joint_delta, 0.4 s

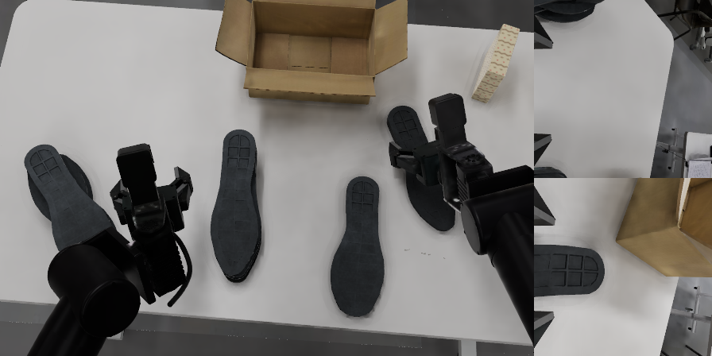R joints -54 -23 66 -45 -54 22 8, 655 -178 29, 62 33 -71, 47 -88 0, 79. L joints -3 21 -14 -116 58 42 65, 481 242 120, 71 30 -64, 38 -92 -1, 78. Camera 142 6 1094, 36 5 -93, 15 -99 0

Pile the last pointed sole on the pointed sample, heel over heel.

R498528506559511475520497 L539510576477554490558501
